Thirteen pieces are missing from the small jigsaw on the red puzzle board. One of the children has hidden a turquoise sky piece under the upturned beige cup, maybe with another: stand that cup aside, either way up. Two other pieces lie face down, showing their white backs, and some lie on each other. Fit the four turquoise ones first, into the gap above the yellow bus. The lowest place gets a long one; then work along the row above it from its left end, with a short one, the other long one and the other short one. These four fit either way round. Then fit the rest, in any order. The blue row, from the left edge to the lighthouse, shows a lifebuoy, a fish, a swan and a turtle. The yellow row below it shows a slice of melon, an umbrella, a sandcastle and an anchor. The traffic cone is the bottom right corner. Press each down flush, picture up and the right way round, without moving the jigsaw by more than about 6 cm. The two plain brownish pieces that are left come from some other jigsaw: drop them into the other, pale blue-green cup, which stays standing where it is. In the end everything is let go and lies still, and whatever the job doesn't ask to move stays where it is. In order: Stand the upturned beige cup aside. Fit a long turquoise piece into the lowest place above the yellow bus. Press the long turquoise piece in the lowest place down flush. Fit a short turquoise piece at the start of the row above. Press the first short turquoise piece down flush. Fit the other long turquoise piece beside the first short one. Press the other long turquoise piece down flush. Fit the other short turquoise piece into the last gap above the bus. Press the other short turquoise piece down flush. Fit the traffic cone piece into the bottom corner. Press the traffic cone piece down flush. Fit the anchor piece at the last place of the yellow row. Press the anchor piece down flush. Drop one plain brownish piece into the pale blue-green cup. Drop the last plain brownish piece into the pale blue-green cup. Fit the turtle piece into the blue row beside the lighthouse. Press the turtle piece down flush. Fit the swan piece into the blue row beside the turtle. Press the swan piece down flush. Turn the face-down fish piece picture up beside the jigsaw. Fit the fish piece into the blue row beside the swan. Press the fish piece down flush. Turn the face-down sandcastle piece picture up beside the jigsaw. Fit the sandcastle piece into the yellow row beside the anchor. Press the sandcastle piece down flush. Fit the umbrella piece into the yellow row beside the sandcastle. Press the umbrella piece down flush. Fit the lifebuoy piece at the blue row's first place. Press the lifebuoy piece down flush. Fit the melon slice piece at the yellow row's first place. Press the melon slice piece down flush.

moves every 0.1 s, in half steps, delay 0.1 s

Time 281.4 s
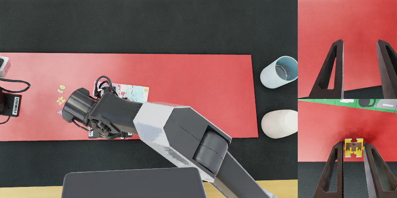C578 R492709268500600500600500503021 L429694287504596527599500484031

R500508500
R502506500
R502506500
R502504500
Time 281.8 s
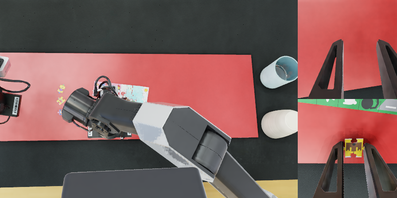C578 R492709268500600500600500503021 L429694287504596527599500484031

R502504500
R502504500
hold
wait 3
R500500500500500500514
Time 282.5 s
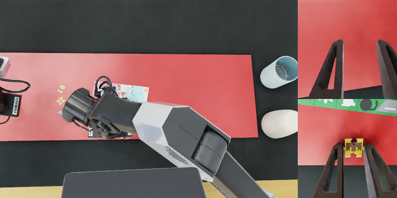C578 R492710268500600500600500503021 L429694287504596527599500484031

R500500500500500500508
hold
hold
hold
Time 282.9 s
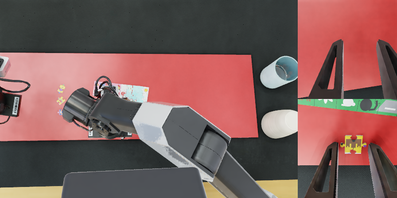C578 R492710268500600500600500503030 L429694287504596527599500484031

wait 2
R500494500
R500490500
R500484500
R498482502
R496484501
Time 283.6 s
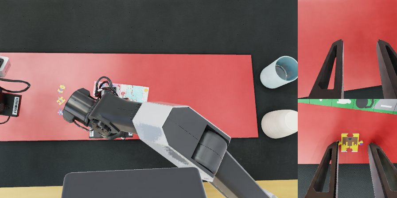C578 R493709268501600499600499503030 L429694287504596527599500484031

R495488503
R496490501
R496492501
R496492501
R498492502
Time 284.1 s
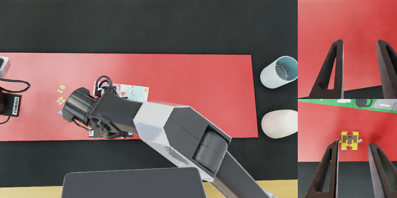C578 R493708268501600499600499503030 L429694287504596527599500484031

R498494502
R498496500
hold
hold
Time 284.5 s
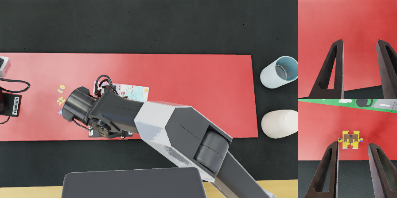C578 R492708268500600500600500503030 L429694287504596527599500484031

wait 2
R509490504 L511502498500506500508
R519480506502500498500 L522502494498512500508
R558476516506496499500 L559510484493538503505
R595482524510494500500 L591518476489558504500
R624484533511496498500 L617524470487570505500
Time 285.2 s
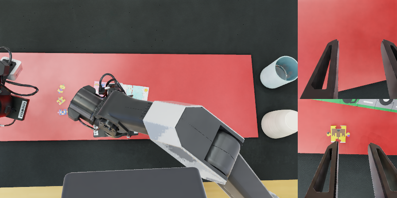C578 R498704270499600503600501506030 L436695285507597523595500468039

R630482534511496498500 L624528467486574507500
R630482534511496498500 L628528464488578508500
R632482532512496501500 L626528464488578510500
R632482532512496501500 L626530464489576512500
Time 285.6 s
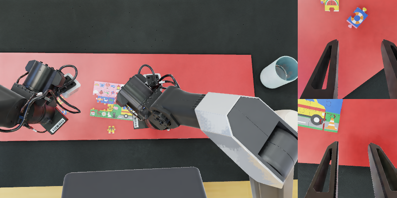C578 R521700277499599511599500512030 L460699279511599511566501425039

R633484530510496500500 L628532466491576512500
R630484532512496501500 L622536465493574513500
R631482530512498501500 L613540467495568513500
R623482528510500502500 L577532475497546512500
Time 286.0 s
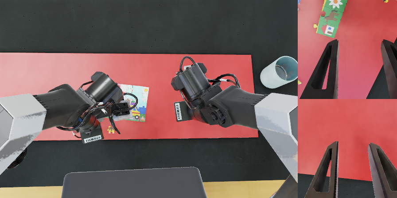C578 R546697284497598519598499519030 L483704273505600502520501402039

R615484527510500502500 L545524483498524508500
R580492517508502500500 L516514491499510504500
R549496508 L509504498
R518500502
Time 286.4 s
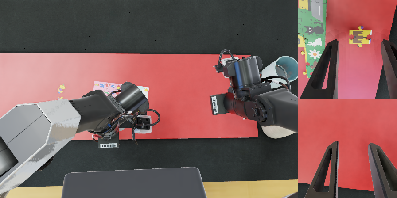C578 R564694289496597525598499520030 L491708270501600500504500400039

R508502500
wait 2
R502502498
R502502498
R503502497
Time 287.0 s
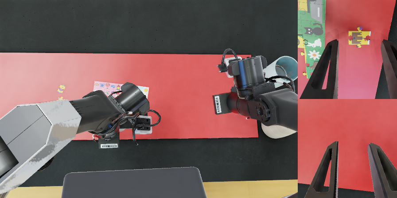C578 R566694289496597525598499519030 L491708270501600501503501400039

hold
hold
hold
hold
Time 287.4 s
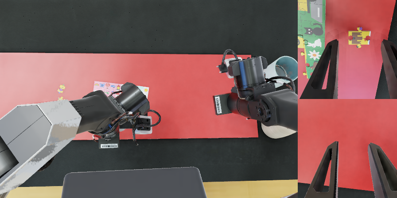C578 R566694289496597525598499519030 L491708270501600501503501400039

L496502501500500500488
L492502500498502500488
L490508500498502500493
L490512500
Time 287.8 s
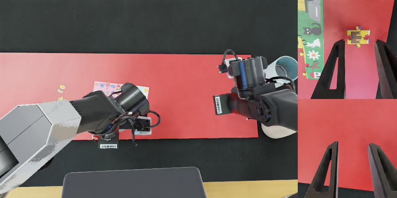C578 R566694289496597525598499519030 L491708269501600500501500400028

L492516498
L494518499
L496514499
L497512497
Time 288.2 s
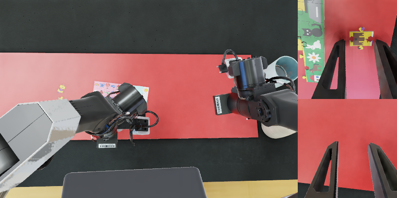C578 R566694289496597525598499519030 L490710270501600501501501400028

L497508497
L497508497
L497508497
L497508497
L497508497
L497508497
